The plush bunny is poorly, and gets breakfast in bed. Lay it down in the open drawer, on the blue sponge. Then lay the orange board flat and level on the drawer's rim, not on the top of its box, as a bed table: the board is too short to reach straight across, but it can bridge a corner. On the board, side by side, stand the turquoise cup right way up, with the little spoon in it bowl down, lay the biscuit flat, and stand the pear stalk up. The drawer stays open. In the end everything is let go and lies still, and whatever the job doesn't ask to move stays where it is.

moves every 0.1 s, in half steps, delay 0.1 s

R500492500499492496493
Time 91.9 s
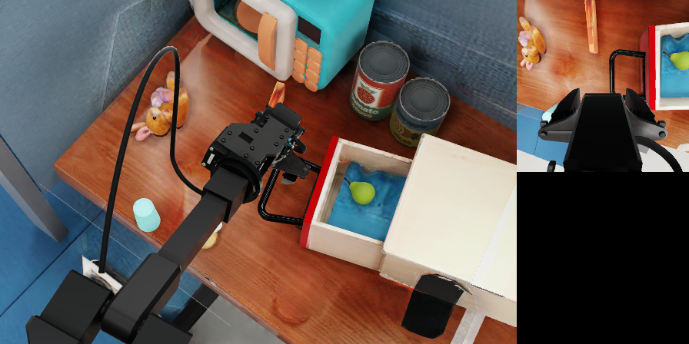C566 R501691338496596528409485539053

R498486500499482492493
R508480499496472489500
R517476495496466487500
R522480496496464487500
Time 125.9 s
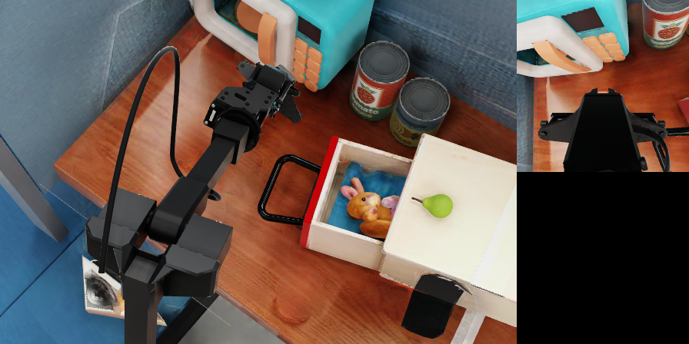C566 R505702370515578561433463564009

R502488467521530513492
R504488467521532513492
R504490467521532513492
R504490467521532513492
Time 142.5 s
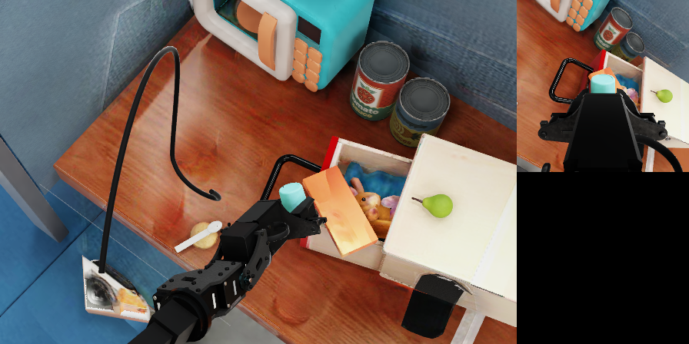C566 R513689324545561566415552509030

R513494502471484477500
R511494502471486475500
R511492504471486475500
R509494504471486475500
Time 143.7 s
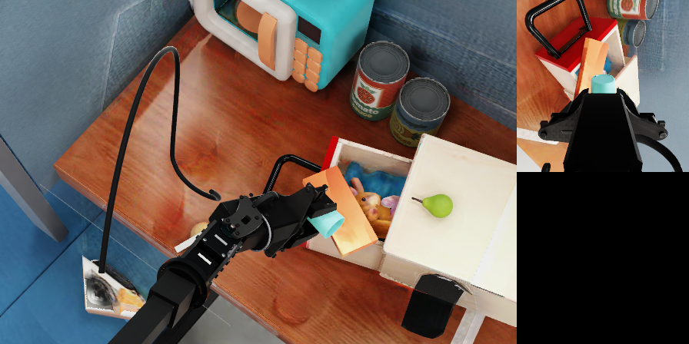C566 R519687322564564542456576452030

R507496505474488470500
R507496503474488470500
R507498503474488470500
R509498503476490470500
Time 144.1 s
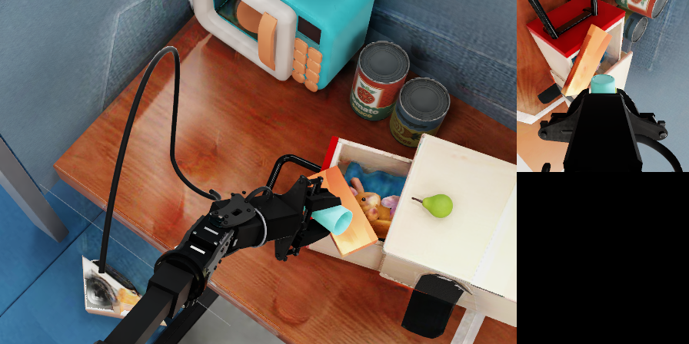C566 R521685322575555536479572434030

R507500503476488470500
R507500503476488470500
R506500501476490470500
R508500501476490468500
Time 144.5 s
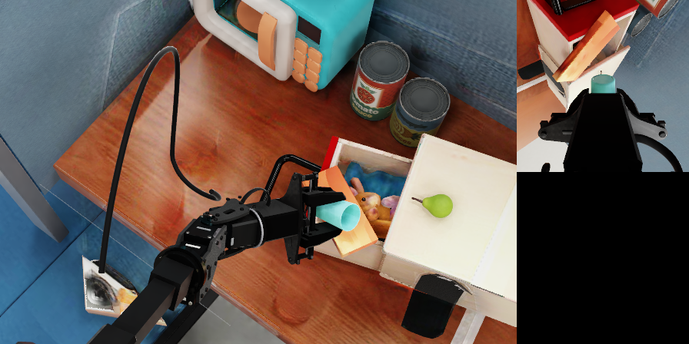C566 R523684322583545533497563422030

R508500501476488468500
R508500501478488469500
R508500501478488469500
R510500500480488469500
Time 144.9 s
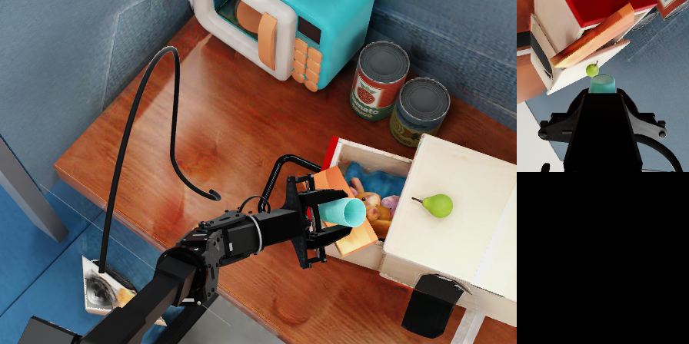C566 R525683322588531535517548414030

R510502498480488469500
R513502496480490469500
R514502497482488467500
R514502497484486468500
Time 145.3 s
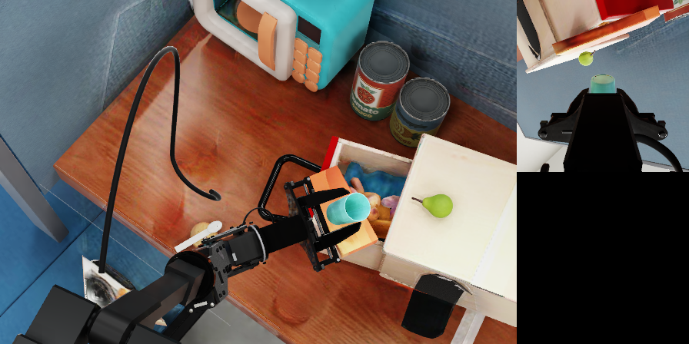C566 R526682322590516540535529411030

R513506496484486470500
R515508493486484470500
R515510495486482470500
R515520493492490481500
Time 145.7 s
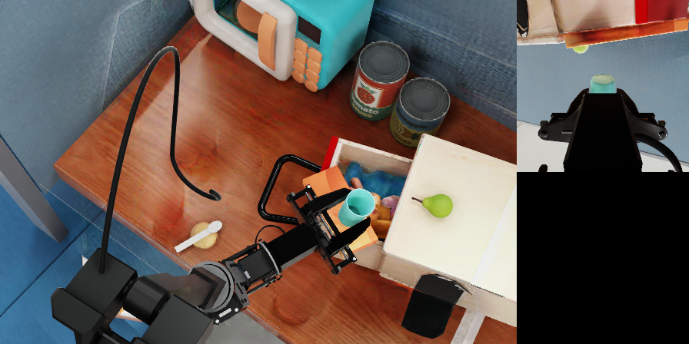C566 R528682322586499551551509414030

R511528494496496491500
R506528499497494494500
R504522501499494496500
R504518501
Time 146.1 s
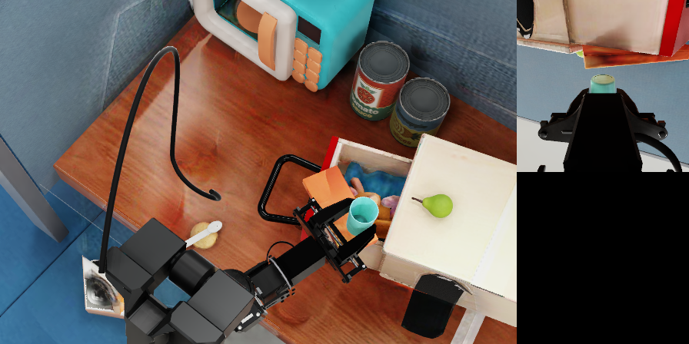C566 R530687321583494555555501416030

R502516502500496498500
R501510504500494498500
R502510502
R501512504
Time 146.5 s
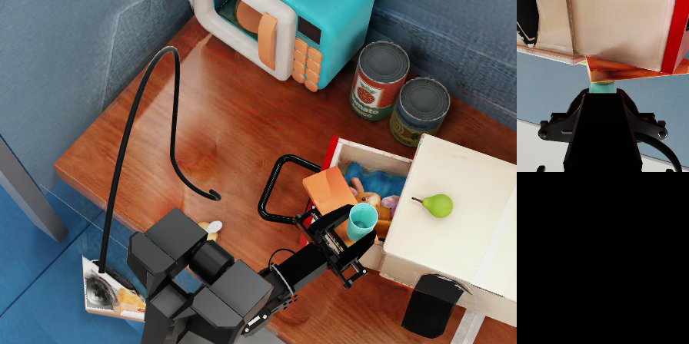C566 R530689321583494556556499417030

R501508504502498500516
R501502506504498499516
R499498506504498497510
R499498506
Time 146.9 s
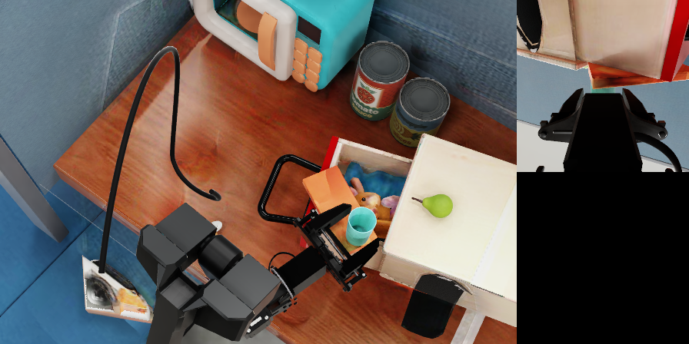C566 R530691321583495556556499417044

R501496506
R501496506
R501498504
hold
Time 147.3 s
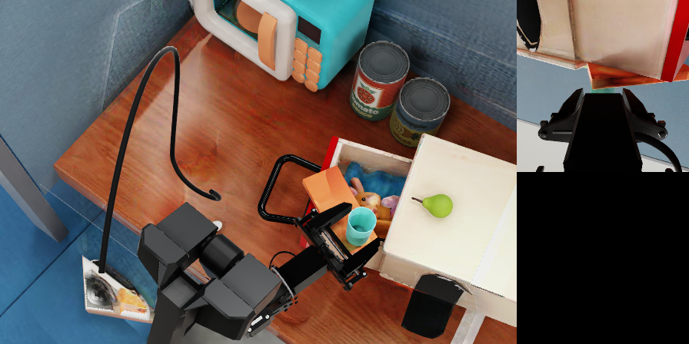C566 R531691321583494556556499417045

hold
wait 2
R477492484
R455484467
R437482469494500509494
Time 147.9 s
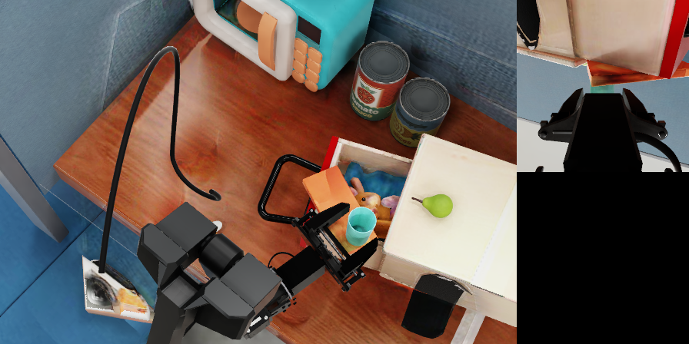C566 R528690320582493556557500418045

R431478478489500516494
R439480491490496514487
R435494502490494512487
R430514507487498519491
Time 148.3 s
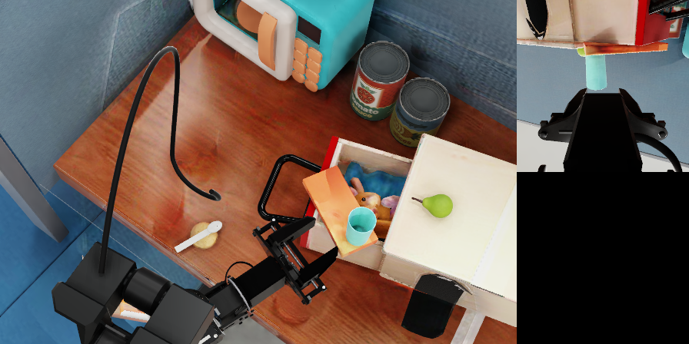C566 R518686315584503554554501416032

R439516513489492516500
R438520517489490516500
R435532514485496519500
R435530520487492517500
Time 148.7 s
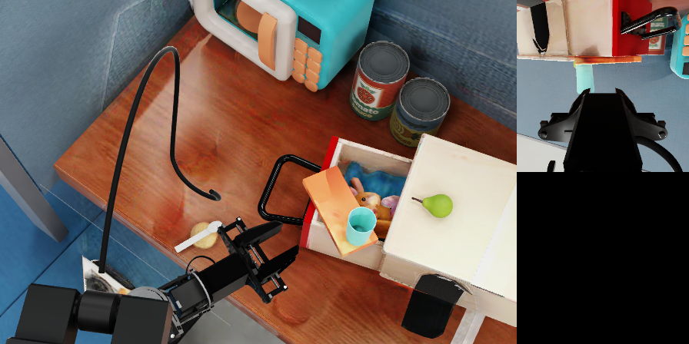C566 R505692316583520552553500415026

R435534522487492519500
R435542520486496521500
R431546521484494521500
R454528514488492512500
